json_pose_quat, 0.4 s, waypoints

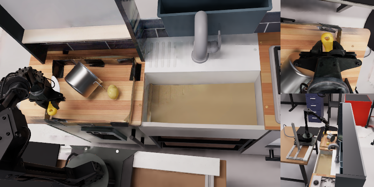R 184 153 64, -11 11 -99, -11 99 13, 24. Camera 10 -251 700, 31 23 -92, 11 -97 -20
{"arm": {"position": [0.184, 0.153, 0.064], "rotation": [0.052, 0.061, -0.995, -0.061], "gripper": 0.024}}

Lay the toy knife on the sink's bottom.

{"arm": {"position": [0.186, 0.127, 0.117], "rotation": [0.053, 0.092, -0.993, -0.052], "gripper": 0.000}}
